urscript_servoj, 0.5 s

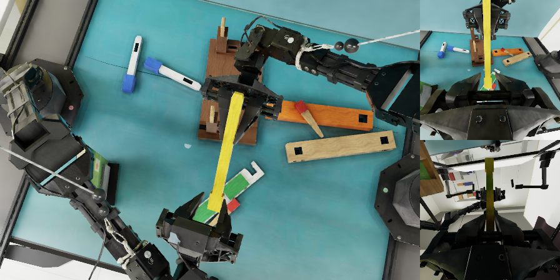R joints -23 33 -6 79 107 66, -19 -8 236, -100 6 -4, -6 -99 8, 19. L joints -35 45 -38 57 111 -116, -137 -6 194, 89 -10 -45, -6 -99 9, 37. Camera -206 -21 979, 23 6 -97, 26 -97 0
servoj([-0.3960, 0.5752, -0.1054, 1.3838, 1.8675, 1.1462]) # right
rq_move(181) # right
servoj([-0.6127, 0.7868, -0.6680, 1.0013, 1.9450, -2.0304]) # left
rq_move(107) # left

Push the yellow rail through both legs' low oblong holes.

servoj([-0.3958, 0.5772, -0.1081, 1.3864, 1.8709, 1.1441]) # right
rq_move(255) # right
servoj([-0.5803, 0.7430, -0.5516, 0.9902, 1.8773, -2.0751]) # left
rq_move(104) # left
